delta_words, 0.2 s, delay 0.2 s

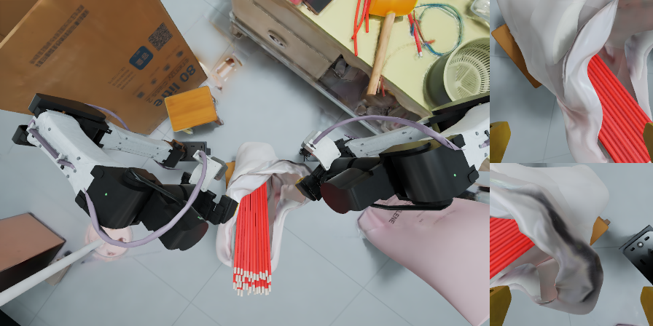R 153 496 -44, -35 93 -4, 68 29 68, 94. L -99 480 -113, 43 89 -15, 82 -45 -34, 94. Camera 1176, -5 100 -6, 100 5 0

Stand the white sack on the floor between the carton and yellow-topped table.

R right 8 down 9 near 22 tipright 2 L down 29 near 84 tipaway 2 ccw 2 tipleft 11
